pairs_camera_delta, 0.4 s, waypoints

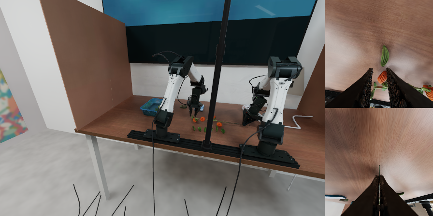R 553 107 887, -31 86 40, -16 37 -91, 1. L 224 47 970, -6 95 31, 100 6 2, 31. Camera 459, 0 -92 -38

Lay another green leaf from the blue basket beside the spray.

R: position x=+0 y=+0 z=+0 rotation rx=-0.1 ry=+0.0 rz=+0.0 grip=-1 | L: position x=-77 y=-78 z=+10 rotation rx=+0.1 ry=-23.9 rz=-9.9 grip=-5
